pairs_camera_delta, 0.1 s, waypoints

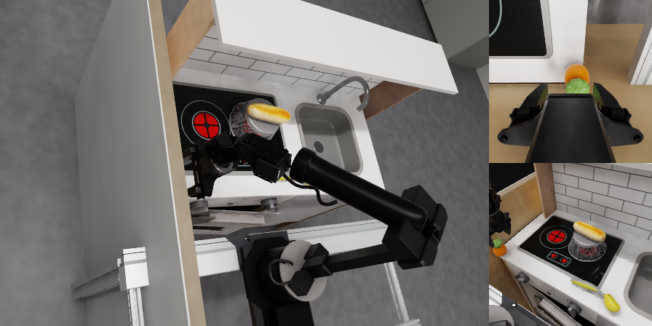R -105 25 716, -68 32 66, 16 94 -28, 55. Camera 697, 52 -34 -79

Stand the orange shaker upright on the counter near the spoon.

position x=-7 y=+11 z=-9 rotation rx=-0.6 ry=-3.0 rz=-0.3 grip=+1
